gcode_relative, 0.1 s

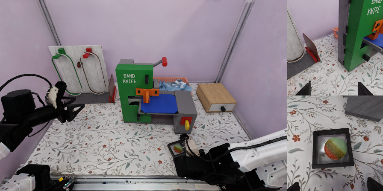R 114 -168 45, 63 18 -75, 28 -96 0, 91. L 252 292 252, 76 -59 -26, -62 -79 -1, 67. Camera -174 6 647, 77 1 -64, 0 -100 -1

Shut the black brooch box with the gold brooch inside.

T1 G91 G1 X0.0 Y0.0 Z0.0 A-0.2 B0.1 C0.2 S91.7
T2 G91 G1 X0.0 Y0.0 Z0.0 A0.0 B0.0 C0.0 S65.8
